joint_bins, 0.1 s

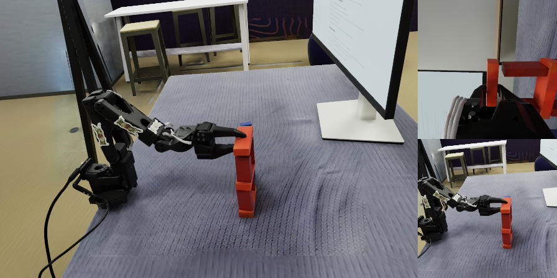R joints 0 -9 53 -45 4, 295 0 164, 100 0 1, 1 -2 -100, 14. Camera 385 -541 483, -23 84 -50, 97 20 -12

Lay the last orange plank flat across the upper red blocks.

128 131 129 124 128 0
